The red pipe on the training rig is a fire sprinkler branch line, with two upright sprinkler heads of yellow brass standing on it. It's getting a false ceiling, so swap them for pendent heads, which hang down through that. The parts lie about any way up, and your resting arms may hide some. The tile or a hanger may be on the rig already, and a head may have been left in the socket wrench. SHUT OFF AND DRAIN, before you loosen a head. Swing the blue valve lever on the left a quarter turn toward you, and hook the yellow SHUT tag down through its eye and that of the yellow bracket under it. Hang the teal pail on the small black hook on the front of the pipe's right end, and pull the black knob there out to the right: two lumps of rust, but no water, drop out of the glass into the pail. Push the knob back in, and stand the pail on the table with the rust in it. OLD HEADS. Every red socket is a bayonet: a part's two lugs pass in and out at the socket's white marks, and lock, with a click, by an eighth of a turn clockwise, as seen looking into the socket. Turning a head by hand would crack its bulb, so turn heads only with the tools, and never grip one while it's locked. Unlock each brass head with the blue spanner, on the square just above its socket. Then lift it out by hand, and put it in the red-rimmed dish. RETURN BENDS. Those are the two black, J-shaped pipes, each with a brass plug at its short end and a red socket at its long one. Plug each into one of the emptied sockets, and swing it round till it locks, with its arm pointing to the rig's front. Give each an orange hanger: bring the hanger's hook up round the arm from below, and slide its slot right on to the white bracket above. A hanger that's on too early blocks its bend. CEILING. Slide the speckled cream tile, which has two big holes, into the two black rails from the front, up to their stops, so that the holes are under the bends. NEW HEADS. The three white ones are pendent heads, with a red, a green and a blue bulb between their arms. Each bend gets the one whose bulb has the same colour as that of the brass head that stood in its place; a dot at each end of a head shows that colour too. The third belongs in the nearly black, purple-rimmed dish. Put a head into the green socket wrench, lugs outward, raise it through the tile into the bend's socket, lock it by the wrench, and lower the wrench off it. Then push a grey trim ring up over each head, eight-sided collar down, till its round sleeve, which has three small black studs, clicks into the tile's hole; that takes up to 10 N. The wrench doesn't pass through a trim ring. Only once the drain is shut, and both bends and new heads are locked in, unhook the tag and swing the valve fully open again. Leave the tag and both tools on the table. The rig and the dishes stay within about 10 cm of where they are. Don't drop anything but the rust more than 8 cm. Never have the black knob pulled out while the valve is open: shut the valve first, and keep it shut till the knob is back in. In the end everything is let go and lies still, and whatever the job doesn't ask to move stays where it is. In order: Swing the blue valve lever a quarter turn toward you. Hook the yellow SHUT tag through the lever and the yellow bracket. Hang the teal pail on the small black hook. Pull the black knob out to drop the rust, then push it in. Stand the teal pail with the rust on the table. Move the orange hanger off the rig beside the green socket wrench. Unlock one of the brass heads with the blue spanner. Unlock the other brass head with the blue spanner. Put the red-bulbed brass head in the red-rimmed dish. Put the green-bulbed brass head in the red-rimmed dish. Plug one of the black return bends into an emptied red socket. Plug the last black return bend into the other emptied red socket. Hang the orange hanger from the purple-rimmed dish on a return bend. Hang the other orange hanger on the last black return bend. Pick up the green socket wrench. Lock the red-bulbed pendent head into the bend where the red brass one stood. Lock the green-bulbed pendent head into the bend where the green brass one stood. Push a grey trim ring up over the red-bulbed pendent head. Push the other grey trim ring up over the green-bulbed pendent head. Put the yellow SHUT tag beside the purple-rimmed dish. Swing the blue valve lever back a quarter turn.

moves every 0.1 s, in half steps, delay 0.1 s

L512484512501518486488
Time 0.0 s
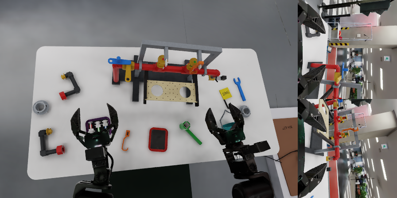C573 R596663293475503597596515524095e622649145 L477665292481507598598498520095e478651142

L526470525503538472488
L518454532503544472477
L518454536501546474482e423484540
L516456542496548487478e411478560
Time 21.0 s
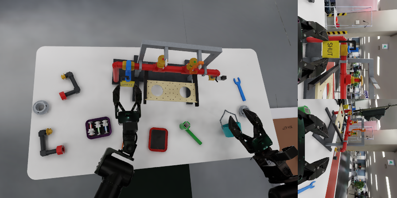C573 R618668284456511589590500544065e654633145 L508678314495502600600500505053e478657171

L502510500e491498513
L502508500e488496512
L502508500
L500510500
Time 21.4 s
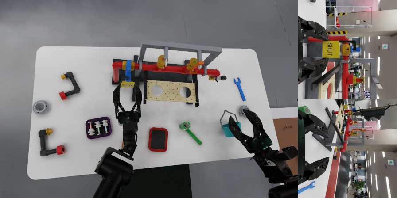C573 R618668284456511589590500544065e654633145 L508679314495502600600500505053e477657173

L500510500
hold
hold
hold
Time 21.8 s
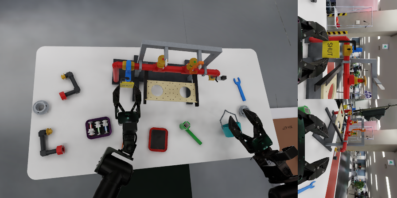C573 R618668284456511589590500544065e655633145 L508681314495502600600500505053e477657173

hold
R484516507477494493509 L502500500500500500514
R469530512456488487509 L502500500500500500513
R468520510450486482514 L500500498500500500510
R476526508447488480511 L499500496
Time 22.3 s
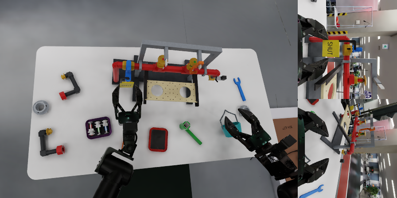C573 R614675284453534582588506548072e663628151 L508681314495502600600500505062e477657173

R496528497450492476512 L499498482
R516530489452498474508 L500498467
R538538473452504472508 L490494447500506500500e457486461
R553540465453506469505 L480490433498510502500e435474447
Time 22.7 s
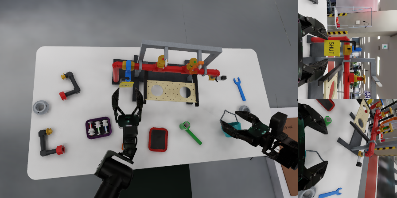C573 R616684281460570559588511546085e673622170 L508680309496501600600500504065e474656169

R561546461453510467506 L457482425495518503500
R562544461453510467500 L442474422494526501500
R551538467458508474505 L417464421493530503500
R543532478466508477500e495482580 L411458422493536503500
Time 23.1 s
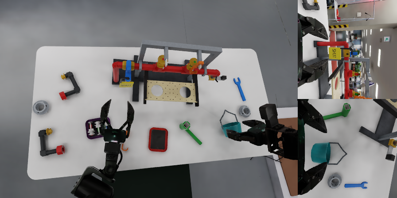C573 R629694270484594531593504536091e674621187 L499676294512505599599500488065e456645158

R530526481474506485500e505468558 L418460431493532503500
R529520485482504486500 L428468441493528505500
R514510492491502492500 L453480456495520503500
R503504496e511474508 L465490471497512504500e470446496
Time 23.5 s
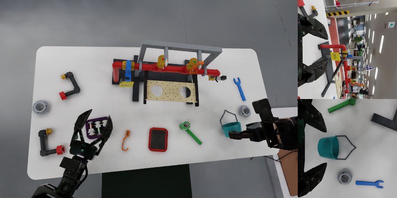C573 R635699267495599515595500532094e673618198 L484668281534509594594500466065e435622153

Re511474504 L483498482498506502500
R503500496 L491500496
R496502497
hold
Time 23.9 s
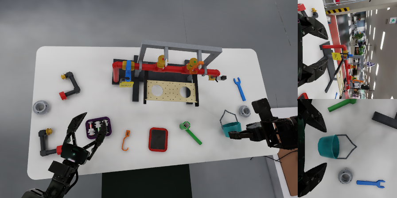C573 R635699267495599515595500532094e674615199 L481668278538510592593500462065e432616152

hold
hold
R500524500498498500500
R498548500
R494538497
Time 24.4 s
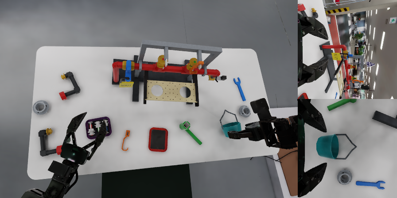C573 R635702268496599515595499533094e674616200 L481667279538510592593501462065e432616152

R497526495e504488511
R500526500e506482513
R506520499
R500512498
